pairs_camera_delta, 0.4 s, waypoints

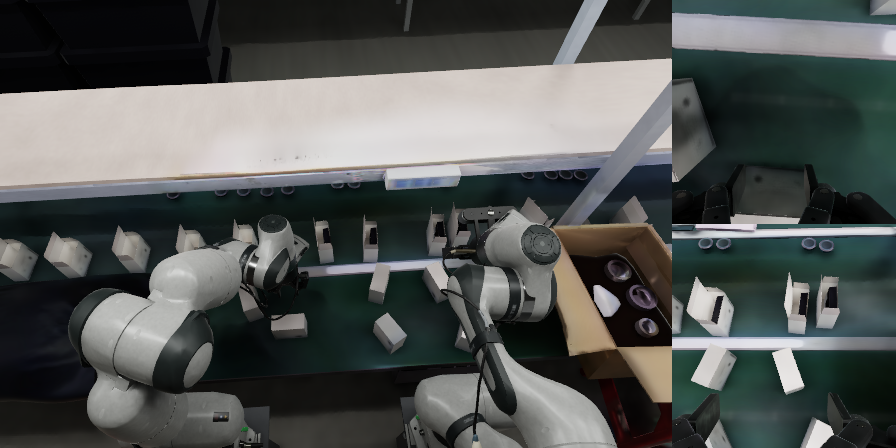R 332 73 1015, -4 10 99, 100 -5 4, 89. L -150 216 1244, 1 62 79, 99 -10 6, 53. Camera 1272, -2 -55 -83

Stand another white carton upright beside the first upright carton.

L: position x=-1 y=+15 z=-43 rotation rx=+1.2 ry=-23.0 rz=-30.4 grip=+23
